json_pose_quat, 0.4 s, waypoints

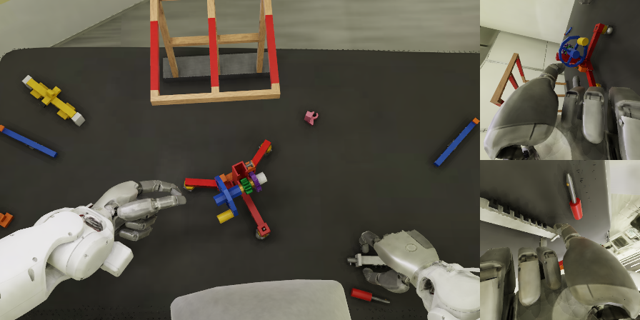R 300 -219 20, 0 28 -96, -100 -1 0, 30, tips -50 -71 197, -46 -107 197, -28 -73 100, -8 -77 94, 10 -85 84. L 386 153 147, 10 -96 -27, 45 28 -85, 29, tips -50 73 194, -48 111 192, -28 77 99, -7 79 94, 11 85 83. Camera 170 35 1015, 32 1 -95, 2 -100 0
{"right": {"position": [0.300, -0.219, 0.020], "rotation": [0.102, -0.704, 0.696, 0.101], "gripper": 0.030, "thumb": [-0.050, -0.071, 0.197], "index": [-0.046, -0.107, 0.197], "middle": [-0.028, -0.073, 0.100], "ring": [-0.008, -0.077, 0.094], "little": [0.010, -0.085, 0.084]}, "left": {"position": [0.386, 0.153, 0.147], "rotation": [0.180, 0.155, 0.781, -0.578], "gripper": 0.029, "thumb": [-0.050, 0.073, 0.194], "index": [-0.048, 0.111, 0.192], "middle": [-0.028, 0.077, 0.099], "ring": [-0.007, 0.079, 0.094], "little": [0.011, 0.085, 0.083]}}

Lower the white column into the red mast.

{"right": {"position": [0.299, -0.218, 0.014], "gripper": 0.031, "middle": [-0.028, -0.073, 0.099]}, "left": {"position": [0.386, 0.152, 0.147], "rotation": [0.179, 0.156, 0.781, -0.577], "gripper": 0.032, "thumb": [-0.049, 0.074, 0.194]}}
